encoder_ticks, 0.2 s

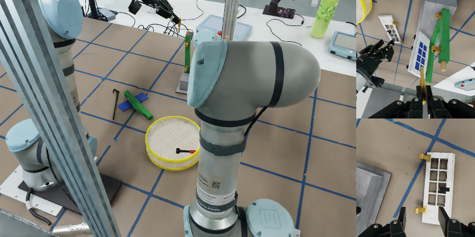R joints 112 -76 113 -138 -102 83, 497 -90 120, 23 -13 -96, -87 -47 -14, 51. L joints -81 -104 -86 -83 40 262, 625 129 346, 8 -76 -65, 95 25 -18, 9. Camera -367 -279 928, 63 26 -73, 37 -93 0
3322,1181,3328,481,887,2994,51,1127,863,1066,1102,2501,5025,9

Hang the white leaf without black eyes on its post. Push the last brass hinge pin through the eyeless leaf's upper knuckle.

3161,1190,3352,561,1113,2891,89,1127,863,1066,1102,2501,5025,0
